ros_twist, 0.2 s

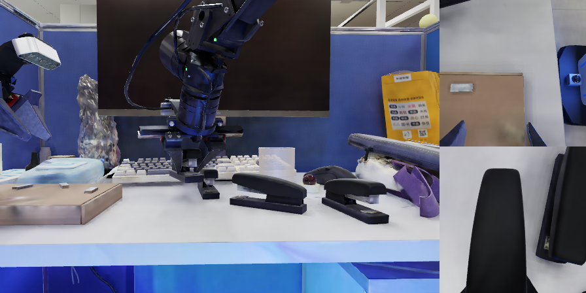R 465 54 60, 51 21 -83, 39 -92 1, 31. L 364 253 118, 1 -71 -71, -100 -3 2, 46. Camera -32 -5 117, 100 1 -4, 1 -100 0

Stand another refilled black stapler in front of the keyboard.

right_twist: {linear: {x: 0.105, y: 0.071, z: -0.051}, angular: {x: -0.03, y: -0.01, z: -0.63}}
right_gripper: {position: 0.000}
left_twist: {linear: {x: 0.000, y: 0.000, z: 0.000}, angular: {x: 0.00, y: 0.00, z: 0.00}}
left_gripper: {position: 0.046}
